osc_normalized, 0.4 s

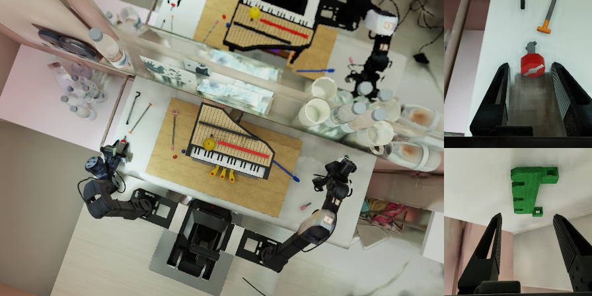R 493 -450 59, 38 -34 -86, 66 75 -1, 48. L 253 512 16, 86 9 -50, 10 -99 0, 39. Camera 329 46 1296, 6 2 -100, 36 -93 0

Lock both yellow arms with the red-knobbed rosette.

[0.000, 0.000, 0.000, 0.000, 0.000, 0.000, 0.03, 0.002, 0.003, 0.001, -0.002, -0.002, 0.004, 0.80]
